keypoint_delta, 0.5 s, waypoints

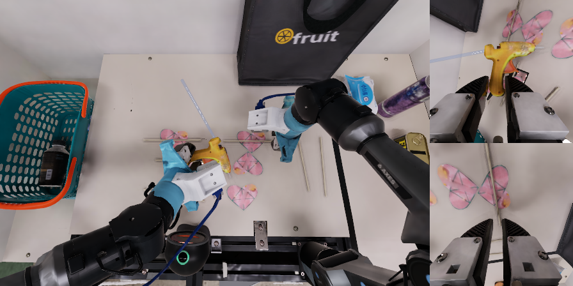R 172 538 169, -1 100 3, 13 -3 99, 18. L -58 483 100, 19 77 61, 29 55 -78, 32. Camera 585, -1 96 28, 100 1 0

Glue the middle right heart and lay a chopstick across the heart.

R547505445473499507523500492 L500500500491483525509518475
